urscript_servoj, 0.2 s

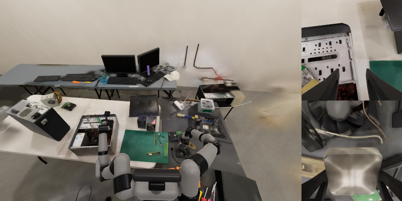R joints -57 40 -84 -65 -50 -36 -34, 411 -260 56, 1 -1 -100, 32 95 -1, 69. L joints 0 33 26 -120 9 73 -36, 524 401 246, 70 -7 -71, -9 -100 0, 39. Camera -115 14 1223, 68 2 -73, 1 -100 -2
servoj([-0.9962, 0.6971, -1.4705, -1.1351, -0.8739, -0.6272, -0.6015]) # right
rq_move(59) # right
servoj([-0.0072, 0.5681, 0.4604, -2.0948, 0.1562, 1.2714, -0.6255]) # left
rq_move(145) # left

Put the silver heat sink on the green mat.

servoj([-0.9970, 0.6947, -1.4709, -1.1382, -0.8694, -0.6290, -0.6062]) # right
rq_move(176) # right
rq_move(142) # left
